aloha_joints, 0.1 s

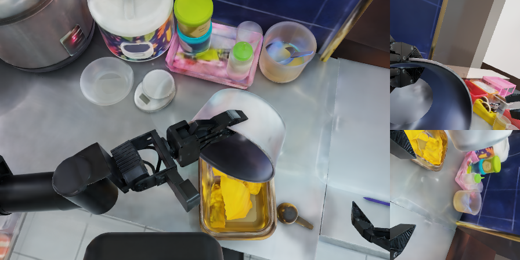R joints 35 -8 -60 -139 -4 41 74, 263 -447 304, 75 29 -60, 37 -93 0, 103. L joints -41 44 -72 -139 -28 30 -14, 384 -125 415, 52 -84 -17, -34 -2 -94, 8. Camera 141 -48 1115, 29 2 -96, 8 -100 0
[-0.722, 0.777, -1.255, -2.424, -0.489, 0.520, -0.242, 0.07, 0.606, -0.139, -1.042, -2.420, -0.077, 0.717, 1.292, 1.00]

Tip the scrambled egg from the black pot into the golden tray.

[-0.759, 0.780, -1.140, -2.435, -0.336, 0.567, -0.413, 0.00, 0.606, -0.139, -1.042, -2.420, -0.077, 0.717, 1.292, 1.00]
